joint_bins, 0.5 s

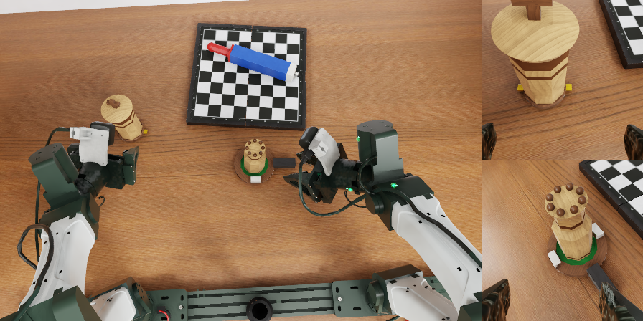R joints 11 69 30 -12 -42 -24, 253 -85 128, 35 75 -57, 82 -53 -20, 59. L joints 20 71 26 2 28 21, 322 284 109, 78 -21 -59, -24 -97 4, 85. Camera 8 26 895, 33 0 -94, -5 -100 -1

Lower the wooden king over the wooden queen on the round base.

128 128 128 128 128 128 160 121 152 131 152 121 121 233
